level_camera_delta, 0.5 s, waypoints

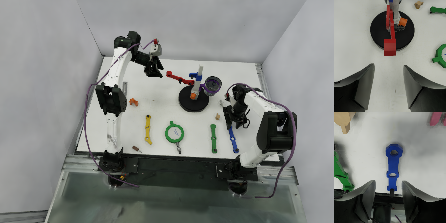R 360 867 371, 0 100 -6, 100 1 10, 44. L -31 685 602, 90 43 -5, -4 -2 -100, 47. Camera 930, 0 88 47, 100 0 0

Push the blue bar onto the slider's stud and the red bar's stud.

R506498493497501498499 L500495499502500500499
